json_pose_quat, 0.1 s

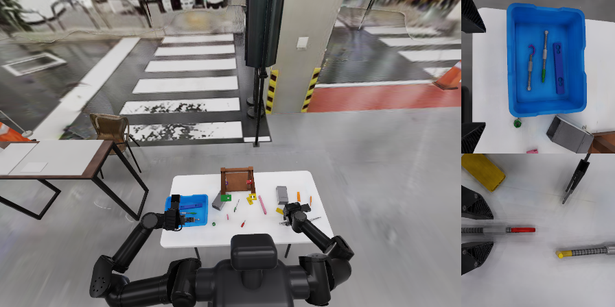R 412 -326 23, 2 -5 -100, -98 -18 -1, 30. L 347 352 274, 35 0 -94, 0 -100 1, 104. Camera -84 47 1376, 65 1 -76, -2 -100 -3
{"right": {"position": [0.412, -0.326, 0.023], "rotation": [0.010, 0.769, -0.639, 0.024], "gripper": 0.030}, "left": {"position": [0.347, 0.352, 0.274], "rotation": [0.002, 0.984, 0.002, 0.176], "gripper": 0.104}}

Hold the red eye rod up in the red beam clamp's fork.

{"right": {"position": [0.413, -0.328, 0.018], "rotation": [0.012, 0.768, -0.640, 0.025], "gripper": 0.027}}
